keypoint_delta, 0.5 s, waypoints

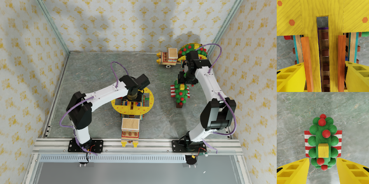R 288 777 512, 2 96 26, 100 -1 -5, 44. L -30 825 422, -1 97 25, 100 2 -5, 56. Camera 954, 1 87 49, 100 -1 0

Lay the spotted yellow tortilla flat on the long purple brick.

R500500500504500500496500500 L499504485462498500544501496
